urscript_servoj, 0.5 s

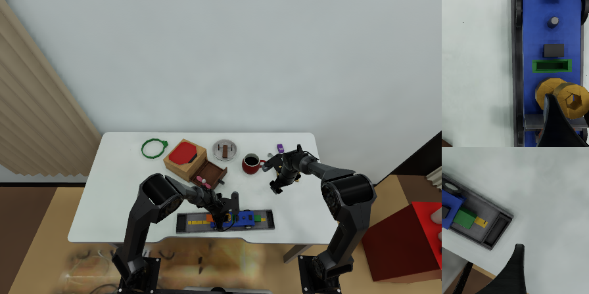R joints 14 105 -58 -5 44 -20, 312 -225 167, 2 -1 -100, 59 -81 2, 74. L joints -45 120 -51 -53 15 93, 213 7 82, 1 -35 -94, -100 -2 0, 26. Camera -110 18 1065, 57 1 -82, 0 -100 -1
servoj([0.2462, 1.8355, -1.0072, -0.0796, 0.7695, -0.3567]) # right
rq_move(65) # right
servoj([-0.7826, 2.0966, -0.8902, -0.9168, 0.2586, 1.6307]) # left
rq_move(188) # left

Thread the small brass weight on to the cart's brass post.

rq_move(64) # right
servoj([-0.7677, 2.0947, -0.8926, -0.9063, 0.2628, 1.6240]) # left
rq_move(255) # left
